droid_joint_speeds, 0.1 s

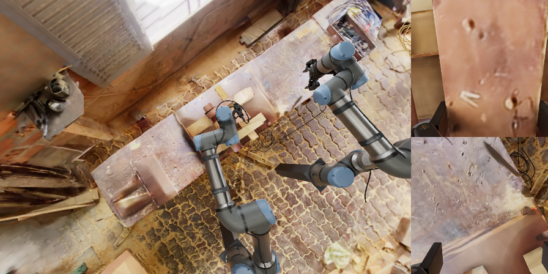R joints -98 -99 -85 -85 90 120, 541 -586 302, 1 1 -100, -78 63 -1, 88. L joints -116 -144 -40 -83 79 77, 680 -151 131, -5 -18 -98, -97 25 0, 78. Camera 588 119 1370, 8 -8 -99, -67 -74 0

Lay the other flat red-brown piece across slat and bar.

[0.00, 0.00, 0.00, 0.00, 0.00, 0.00, 0.00, 0.00, 0.00, 0.02, -0.01, 0.00, 0.00, 0.00]
